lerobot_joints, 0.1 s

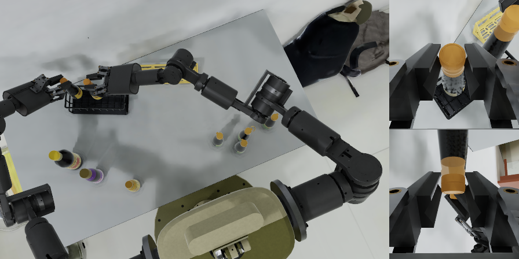R joints -23 111 53 -34 53 46 148, 611 202 278, 42 73 -54, -87 50 0, 23. L joints -145 -72 113 -73 -63 84 36, 649 289 276, 35 -61 -71, -86 -50 0, 22. Camera 121 34 1503, 17 -7 -98, -39 -92 0
{"right_j1.pos": -23.1, "right_j2.pos": 110.6, "right_j3.pos": 53.0, "right_j4.pos": -33.5, "right_j5.pos": 53.2, "right_j6.pos": 46.0, "right_j7.pos": 148.3, "right_grip.pos": 30, "left_j1.pos": -145.4, "left_j2.pos": -71.5, "left_j3.pos": 113.4, "left_j4.pos": -72.8, "left_j5.pos": -62.9, "left_j6.pos": 84.2, "left_j7.pos": 35.6, "left_grip.pos": 29}

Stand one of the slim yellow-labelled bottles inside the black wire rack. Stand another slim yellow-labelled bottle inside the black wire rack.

{"right_j1.pos": -24.6, "right_j2.pos": 110.6, "right_j3.pos": 53.6, "right_j4.pos": -32.4, "right_j5.pos": 54.2, "right_j6.pos": 44.7, "right_j7.pos": 145.6, "right_grip.pos": 21, "left_j1.pos": -143.2, "left_j2.pos": -71.4, "left_j3.pos": 113.5, "left_j4.pos": -74.4, "left_j5.pos": -61.8, "left_j6.pos": 82.8, "left_j7.pos": 35.6, "left_grip.pos": 21}
